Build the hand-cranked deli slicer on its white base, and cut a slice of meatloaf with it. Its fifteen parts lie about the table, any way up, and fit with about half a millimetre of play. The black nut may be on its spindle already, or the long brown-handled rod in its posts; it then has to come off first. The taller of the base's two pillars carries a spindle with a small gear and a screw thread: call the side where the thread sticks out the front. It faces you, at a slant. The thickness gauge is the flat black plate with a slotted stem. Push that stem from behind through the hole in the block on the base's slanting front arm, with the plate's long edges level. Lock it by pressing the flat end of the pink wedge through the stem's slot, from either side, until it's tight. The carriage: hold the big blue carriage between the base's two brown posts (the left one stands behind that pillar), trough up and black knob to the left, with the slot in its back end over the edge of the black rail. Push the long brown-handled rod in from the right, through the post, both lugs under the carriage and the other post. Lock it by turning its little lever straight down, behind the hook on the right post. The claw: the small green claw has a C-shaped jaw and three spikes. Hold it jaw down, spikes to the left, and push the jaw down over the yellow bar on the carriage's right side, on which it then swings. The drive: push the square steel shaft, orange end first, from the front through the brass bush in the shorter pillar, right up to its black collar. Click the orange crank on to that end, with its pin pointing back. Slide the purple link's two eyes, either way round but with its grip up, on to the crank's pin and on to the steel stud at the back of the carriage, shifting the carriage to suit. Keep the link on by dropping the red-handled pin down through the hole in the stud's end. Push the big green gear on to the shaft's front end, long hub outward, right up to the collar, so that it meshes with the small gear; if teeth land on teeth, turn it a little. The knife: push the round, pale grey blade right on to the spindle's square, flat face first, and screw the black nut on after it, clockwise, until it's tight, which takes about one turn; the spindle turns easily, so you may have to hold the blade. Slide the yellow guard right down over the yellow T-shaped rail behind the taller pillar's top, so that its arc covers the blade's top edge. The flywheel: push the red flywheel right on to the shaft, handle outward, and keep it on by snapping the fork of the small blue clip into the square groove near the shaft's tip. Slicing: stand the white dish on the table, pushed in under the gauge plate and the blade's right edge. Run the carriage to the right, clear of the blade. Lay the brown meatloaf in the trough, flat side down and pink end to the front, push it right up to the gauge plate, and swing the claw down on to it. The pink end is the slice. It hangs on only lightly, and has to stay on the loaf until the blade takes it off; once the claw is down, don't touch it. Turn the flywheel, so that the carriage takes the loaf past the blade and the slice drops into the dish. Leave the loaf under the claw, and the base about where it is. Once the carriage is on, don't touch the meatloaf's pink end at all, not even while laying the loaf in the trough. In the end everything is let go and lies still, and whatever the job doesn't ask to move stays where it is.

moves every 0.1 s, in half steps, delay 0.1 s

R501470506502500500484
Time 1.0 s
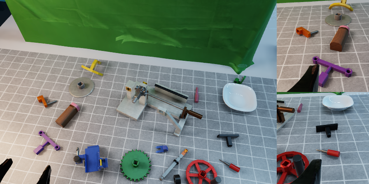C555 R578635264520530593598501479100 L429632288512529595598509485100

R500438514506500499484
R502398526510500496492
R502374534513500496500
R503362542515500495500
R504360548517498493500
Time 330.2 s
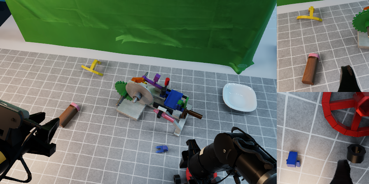C555 R535648285477597497513500401042 L448604308528553580593505463035

L502514489493498495500
L502514489493498495500
L503512491493498495500
L503512491493498495500
L503512491493498495500
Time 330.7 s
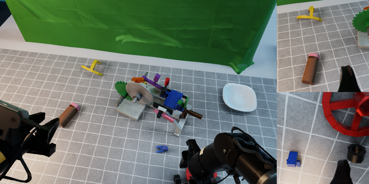C555 R535648285477597497513500401042 L448604307528553580593505464035

L503514491493500495500
L503512491493500497500
L503512491493500497500
L503514491493498495500
L503512491493498495500
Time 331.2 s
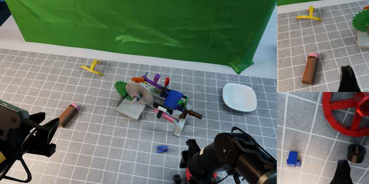C555 R535648285477597497513500401042 L448604307529553580593505463035

R494516501 L503512491493498495500
R484550501500500502500 L503512491493498497500
R476580500503500504500 L503512491493498497500
R479582498 L501512492493498495500
R487552498 L501512492493500495500
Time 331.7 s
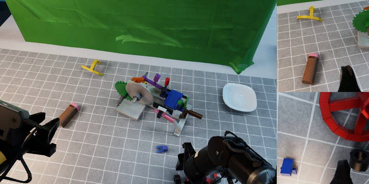C555 R532657284475597496512499401042 L448604307528553580593505464035

R496524501 L503514491493500497500
R500508502 L505514491493500495500
R502506500 L503512491493498495500
R502506498 L503512491493498495500
R502506498 L503512491493498495500
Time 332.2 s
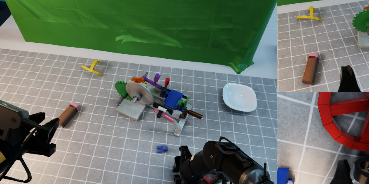C555 R531659284475597497512500401042 L448604308528553580593505464035

R502506498 L503514491493498495500
R502506498 L503512491493500495500
R502506498 L503512491493500497500
R502506498 L503512491493500497500
L503512491493498495500
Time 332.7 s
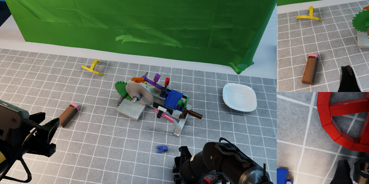C555 R531660284475597497512500401042 L448604307528553580593505463035

L503512491493498495500
L501512492493498495500
L503512491493498495500
L503512491493500497500
L503512491493498497500
L503512491493500497500
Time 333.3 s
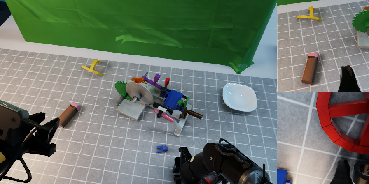C555 R531660284475597497513500401042 L448604307528553580593505464035

L503512491493498495500
L501512492493500497500
L503512491493500495500
L503514491493500497500
L503514491493498495500
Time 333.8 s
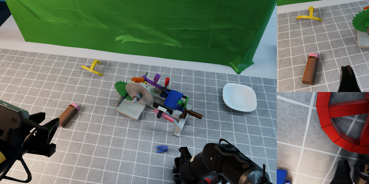C555 R531660284475597497513500401042 L448604307529553580593505463035

L503512491493498495500
L503512491493498495500
L503512491493498495500
L503512491493498495500
L503512491493498495500
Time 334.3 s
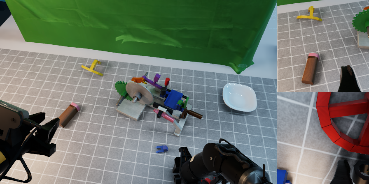C555 R531660284475597497513500401042 L448604307528553580593505464035

L503512491493500497500
L503514491493500497500
L503512491493500497500
R500500500500500500494 L503512491493500497500
R500500500500500500494 L503514491493500497500
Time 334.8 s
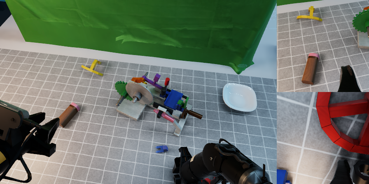C555 R531660284475597497513500401040 L448604307528553580593505464035

R500500500500500500488 L503512491493498495500
R500500500500500500488 L503512491493498495500
R500500500500500500488 L503512491493498495500
R500500502500500500488 L503514491493500495500
R500500500500500500488 L503512491493500497500
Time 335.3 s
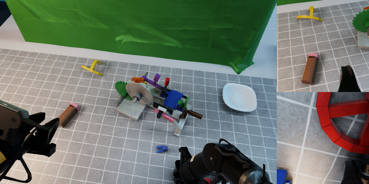C555 R531660284475597497513500401026 L448604307528553580593505464035

R500500500500500500494 L503512491493500497500
R500500500500500500494 L503512491493498495500
R500500502500500500494 L501512492493498495500
R500500500500500500504 L501512492493498495500
L501512492493498495500
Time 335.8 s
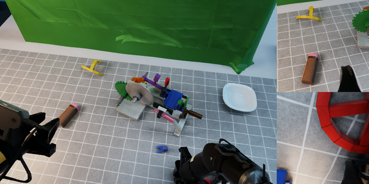C555 R531660284475597497513501401026 L448604307528553580593505463035

L503512491493500497500
L503514491493500497500
L503512491493498497500
L503512491493498495500
L501512492493498495500
L503512491493500495500
L503512491493500495500
L503512491493500495500
L503512491493498495500
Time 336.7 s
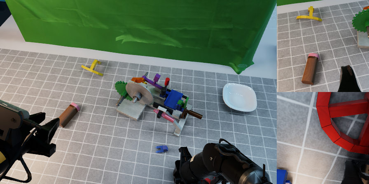C555 R531660284475597497513501401026 L448604307529553580593505463035

L503512491493498495500
L503512491493498495500
L503512491493498497500
L503512491493498497500
L501512492493498497500
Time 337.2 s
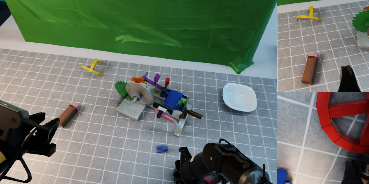C555 R531660284475597497513501401026 L448604307528553580593505464035

L501514492493500495500
L503512491493500495500
L503512491493500495500
L503512491493498495500
L503512491493498495500
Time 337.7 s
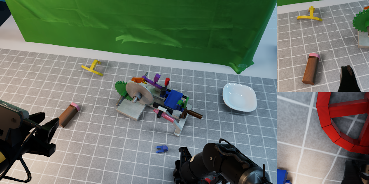C555 R531660284475597497513501401026 L448604308528553580593505463035

L503512491493498495500
L503514491493500495500
L503512491493500495500
L503512491493500497500
L505512491493498495500
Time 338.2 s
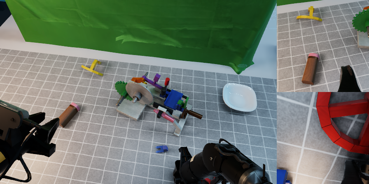C555 R531660284475597497513501401026 L448604307529553580593505463035

L503512491493498495500
L503512491493498495500
L503512491493500497500
L503512491493498497500
R497478509506494499500 L503512491493498497500
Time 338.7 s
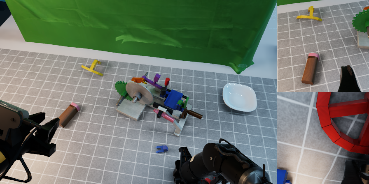C555 R531660284475597497513501401026 L448604307528553580593505464035

R496456515512488498500 L503514491493498495500
R487458543533466494500 L501512492493500495500
R479468567551448491500 L503512491493500495500
R470478582562434485500 L503514491493500497500
R464478594570430484500 L503512491493498495500
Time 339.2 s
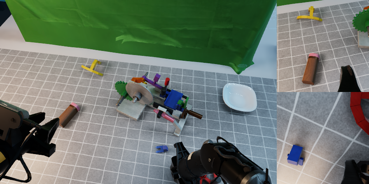C555 R528656290477597512535519408026 L448604308528553580593505463035

R456470595572428481500 L503512491493498495500
R451468592573428479500 L503512491493498495500
R446460587573430477500 L503512491493500495500
R439452584575432477500 L503512491493500495500
R432448577575434475500 L503512491493500497500
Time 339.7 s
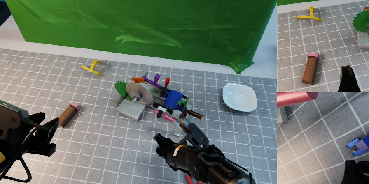C555 R518651306474586544574547452026 L448604307529553580593505463035

R426444574576434472500 L505512491493498495500
R414450568578436472500 L503512491493498495500
R406454565580438472500 L503512491493498495500
R388474558581440474500 L503512491493498497500
R375488550581440474500 L503512491493498497500
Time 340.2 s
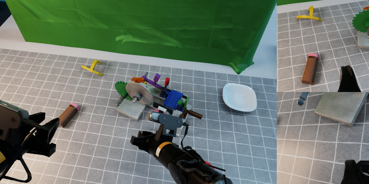C555 R502646317462564567591540513026 L448604307528553580593505464035

R363500532581442478500 L503512491493498495500
R356504515582442480500 L501512492493500495500
R365504495576446485500 L503512491493500495500
R375504481571450490500 L503512491493500497500
R416512484550466495500 L503512491493498495500
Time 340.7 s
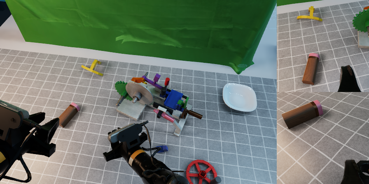C555 R476652319441536572579509560026 L448604308528553580593505463035

R450522492533480500500 L503512491493498495500
R476510502517490503500 L503512491493498495500
R485496507511496504500 L503512491493500495500
R487482508509496505500 L503512491493500495500
R489478508507498505500 L503512491493500497500
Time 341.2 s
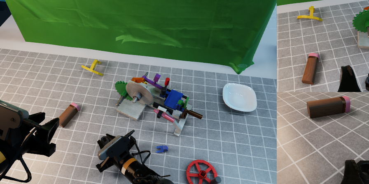C555 R471657317435529571574502567026 L448604307528553580593505464035

R491482508507498503500 L505512491493498495500
R491482508507498503500 L503512491493498495500
R493484507507498503500 L503512491493498495500
R493482507507498503500 L503512491493500497500
R491482508507498503500 L503512491493500497500
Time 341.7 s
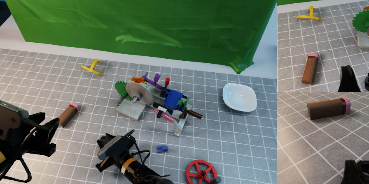C555 R471657317435529571574502567026 L448604307528553580593505464035

R491484508507498503500 L503512491493500497500
R491484508507498503500 L503514491493498497500
R491482508507498503500 L503512491493498495500
R493484507507498503500 L503512491493498495500
R493484507507498503500 L503512491493500495500
R491484508507498503500 L501512492493498497500
R491484508507498503500 L503512491493500497500
R493484507507498503500 L503512491493498495500
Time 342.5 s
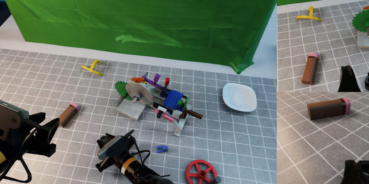C555 R471657317435529571574502567026 L448604307528553580593505464035

R493484507507498503500 L503512491493498495500
R491484508507498503500 L501512492493498495500
R491484506507498503500 L503512491493500495500
R491484506507498503500 L503512491493500497500
R493484507507498503500 L503512491493500497500
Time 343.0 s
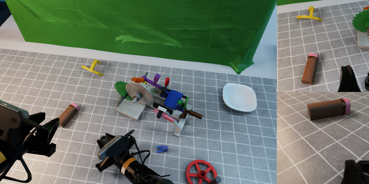C555 R471657317435529571574502567026 L448604307528553580593505463035

R493484507507498503500 L503512491493498495500
R493484507507498503500 L501512492493498495500
R493484507507498503500 L501512492493498495500
R493490505504498501500 L503512491493498495500
R496498503 L503512491493498497500
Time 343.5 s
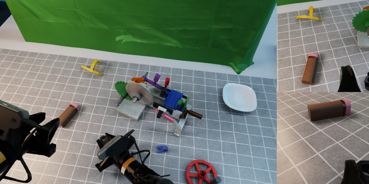C555 R470656317435527571574501568026 L448604307528553580593505464035

R500508500500500500500 L501512492493498497500
R500510500 L501512492493498495500
R500510500 L503512491493500495500
R498506502 L503512491493500497500
R498504502 L503512491493500495500
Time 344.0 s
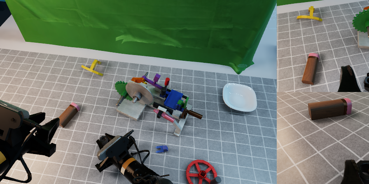C555 R470658317435528570574501568026 L448604307528553580593505463035

R497504505502500502500 L503512491493498495500
R495502505 L503512491493498495500
R495500505505500503500 L503514491493498495500
R497500505 L503512491493500497500
R499500504 L503512491493500497500
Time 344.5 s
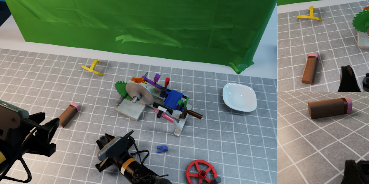C555 R470659317434526571573501568026 L448604307528553580593505464035

L503512491493500497500
L503514491493498497500
L503512491493498495500
L503512491493498495500
L501512492493500495500
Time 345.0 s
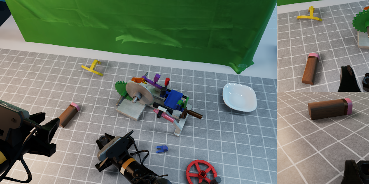C555 R470659317434526571573501568026 L448604307528553580593505464035

L501512492493500497500
L503512491493500497500
L503512491493498495500
L503512491493498495500
L503512491493498495500
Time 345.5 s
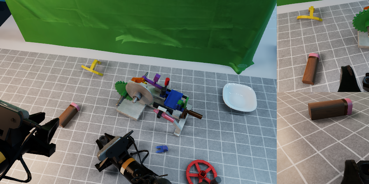C555 R469659317434526571573501568026 L448604308528553580593505464035

L503512491493500495500
L503512491493500495500
L503512491493500497500
L505512491493498495500
L503512491493498495500
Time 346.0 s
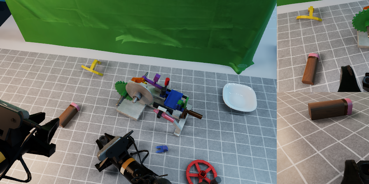C555 R469659317434526571573501568026 L448604307529553580593505463035

L503512491493498495500
L503512491493498497500
L503512491493498497500
L503512491493498495500
L501512492493500495500
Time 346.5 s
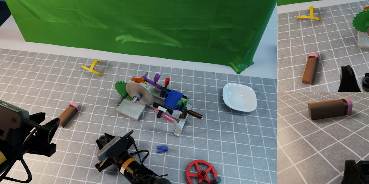C555 R469659317434526571573501568026 L448604307528553580593505464035

L503512491493500495500
L503512491493500497500
L503512491493498495500
L503512491493498495500
L503512491493498495500
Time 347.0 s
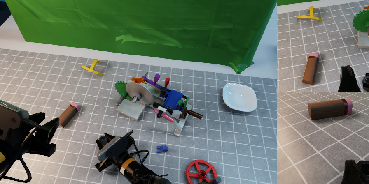C555 R469659317434526571573501568026 L448604308528553580593505464035

L503512491493500495500
R500500500500500500514 L511518504490508510507
R498500500500500500509 L520524519486518527507
L533540527477530541500
L544558531466538551500
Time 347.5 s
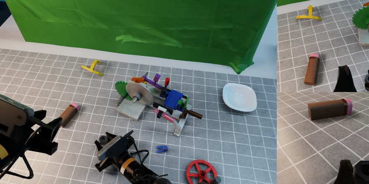C555 R469659318434526571573501568035 L450605310528559576589514457040

R515482479 L549574526459546554500
R530464460498498498500 L550582522457550554500
R535468433494480475500 L549586516456554552500
R530478414489462451500 L552588509456556550500
R550500416490458429500 L553590501455558546500
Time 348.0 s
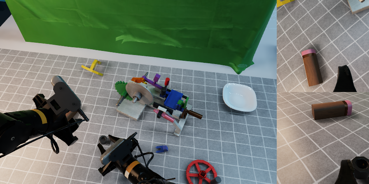C555 R473654312432530567570497571035 L458619318521583551562529427040

R576518426493462414500 L552592495453560545500
R611518452503474410500 L547594488452562541500
R635510472511484411500 L544594482452562539500
R645494495518496418500 L539586477455556530500
R648484509521504423500 L534576472458550526500
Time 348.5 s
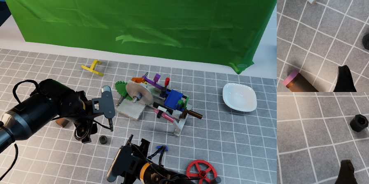C555 R493652302448566555539461583035 L468639320506599516512515402040

R643470518524510431500 L524562474468534516500
R640460524529512436500 L516554475477520510500
R638448533529520446500 L510534476484508503500
R634442537527526455500 L508518478488502500500
R635442539518536464500 L506508479490500500500
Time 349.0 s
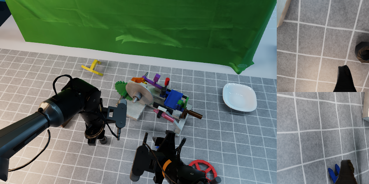C555 R518642308480568571523433571035 L471648319500600504495504400040

R635444539512542474500 L504506479490498500500
R637450539500552486500 L507506481492498499500
R638454537490560500500 L507506481492498499500
R634462523478564514500 L507506481492498499500
R630468510470564524500 L505506481492498499500
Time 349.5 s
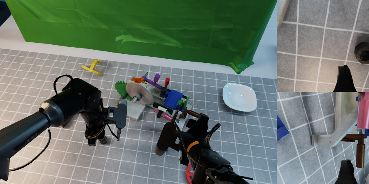C555 R541633317507567573536430561035 L471648319500600504495504400040

R603468496463554535500 L505506481492498499500
R579468488463546543500 L505506481492498499500
R530474489464524551500 L504506479490498500500
R492480491468506558500 L504506479490498500500
R438498503472480560500 L505504483492498499500
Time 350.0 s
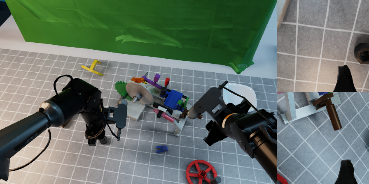C555 R559625319505585552573461556035 L471648319501600504495504400040

R397512512478462561500 L504504485494498499500
R370518523488452559500 L504504485494498501500
R361514528496448560500 L504504485494498501500
R365496540509450561500 L504504485494498499500
R369482549517454564500 L502504486494498499500
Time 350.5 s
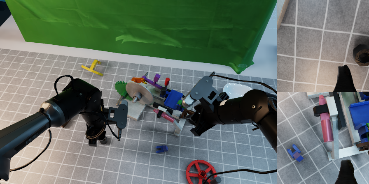C555 R536627325456580541562494578035 L472648319501600504495504400040

R388468554525462563500 L502504486494498501500
R404458553528468558500 L502504486494498501500
R426468543522478543500 L502504486494498501500
R440480531515486530500 L500504486494498501500
R460488513507492517500 L500504486494498501500
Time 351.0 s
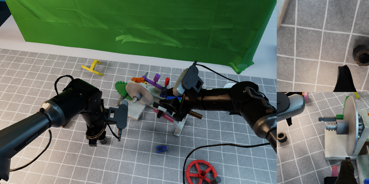C555 R520624337428555542550499587035 L472648319501600503495504400040

R474492501502494510500 L500504486494498501500
R483492495501494506500 L500504486494498501500
R486492492501496504500 L500504486494498501500
R486494492 L500502488494498501500
R488494492 L500502490
